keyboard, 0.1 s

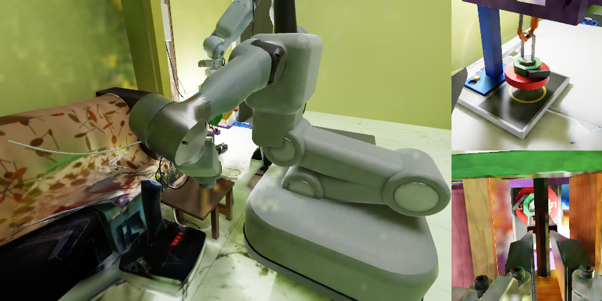R -76 328 1033, -8 99 -11, -85 -1 53, 13. L -70 424 890, -2 14 99, 100 -3 2, 101. Camera 567, 0 46 89, 100 1 0

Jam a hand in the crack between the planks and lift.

R> z40
